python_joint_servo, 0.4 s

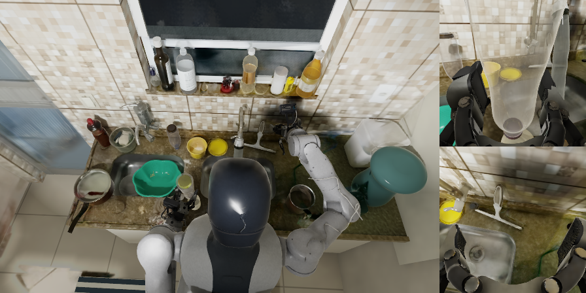R joints -17 -42 54 -110 -37 32 81, 557 -235 335, 81 13 -57, 16 -99 1, 121. L joints 141 -95 -96 -136 91 -28 29, 281 186 196, 91 -32 25, -35 -94 4, 64. Camera -142 26 1286, 51 3 -86, 4 -100 0
right.servo_j([-0.295, -0.738, 0.936, -1.912, -0.645, 0.552, 1.415])
right.gripper.move(0.121)
left.servo_j([2.453, -1.658, -1.669, -2.373, 1.591, -0.488, 0.513])
left.gripper.move(0.064)

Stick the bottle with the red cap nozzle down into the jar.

left.servo_j([2.461, -1.655, -1.642, -2.366, 1.656, -0.465, 0.521])
left.gripper.move(0.054)
